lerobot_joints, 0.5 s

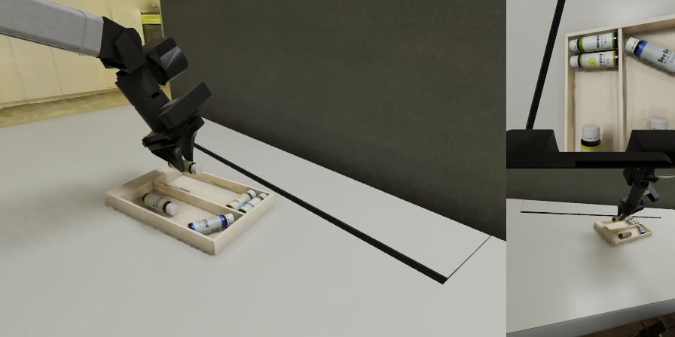R joints 9 151 132 -48 20 83, 591 74 73, 42 -28 -86, -90 -25 -35, 20. Camera 308 -485 349, 57 70 -43, 77 -64 -1
{"j1.pos": 8.8, "j2.pos": 151.4, "j3.pos": 132.2, "j4.pos": -47.5, "j5.pos": 20.2, "j6.pos": 83.3, "grip.pos": 28}

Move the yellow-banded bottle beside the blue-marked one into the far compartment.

{"j1.pos": 8.1, "j2.pos": 154.9, "j3.pos": 132.5, "j4.pos": -43.9, "j5.pos": 19.7, "j6.pos": 82.8, "grip.pos": 12}
